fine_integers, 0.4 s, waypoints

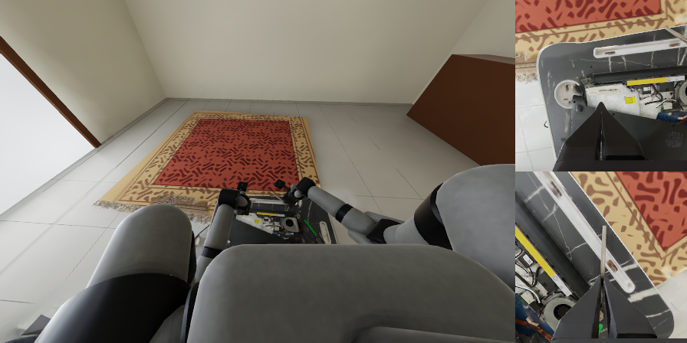R 500 -98 48, 21 23 -95, 76 -65 1, 5. L 424 135 107, 37 -8 -93, -20 -98 0, 0. Base. Camera 65 59 736, 70 0 -72, 0 -100 0
49957,-9782,4824,-27106,-12489,-4427,501,42440,13452,10650,30294,-3008,5928,0,0,0,0

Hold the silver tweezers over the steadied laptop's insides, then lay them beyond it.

50978,-9461,3181,-27025,-12739,-4440,0,42450,13461,10656,30297,-3008,5932,0,-1,0,1
